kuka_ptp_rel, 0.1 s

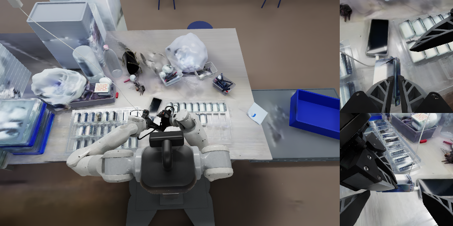R joints -88 -79 65 -126 -34 57 70, 326 70 165, 27 71 -64, 93 -36 0, 80. L joints 74 -33 -51 -140 -111 46 70, 329 107 153, 47 -26 -84, -35 -93 9, 6. Camera -164 -14 1232, 46 0 -89, -3 -100 -2

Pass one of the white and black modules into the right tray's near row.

R: PTP_REL {A1 -0.15, A2 -0.45, A3 -0.28, A4 0.56, A5 -0.12, A6 -0.39, A7 -0.52}
L: PTP_REL {A1 -0.07, A2 0.04, A3 -0.03, A4 -0.03, A5 0.00, A6 -0.01, A7 0.04}
L: GRIP(0.0)
